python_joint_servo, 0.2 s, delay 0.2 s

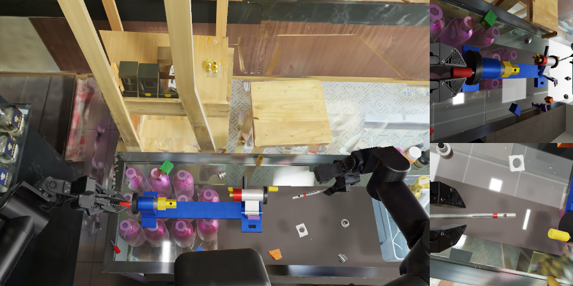R joints -57 -61 76 -71 3 -9 66, 437 -386 58, -4 17 -98, 97 25 0, 27. L joints -4 67 -23 -90 21 -9 -67, 348 291 115, 1 -70 -71, -100 -1 0, 17. Camera 52 12 1342, 39 -1 -92, 2 -100 2
right.servo_j([-0.989, -1.057, 1.330, -1.236, 0.052, -0.151, 1.150])
right.gripper.move(0.027)
left.servo_j([-0.070, 1.175, -0.400, -1.575, 0.358, -0.158, -1.166])
left.gripper.move(0.017)

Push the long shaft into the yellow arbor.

right.servo_j([-0.965, -0.981, 1.350, -1.111, 0.072, -0.218, 1.104])
right.gripper.move(0.026)
left.servo_j([-0.068, 1.174, -0.402, -1.570, 0.358, -0.167, -1.171])
left.gripper.move(0.000)
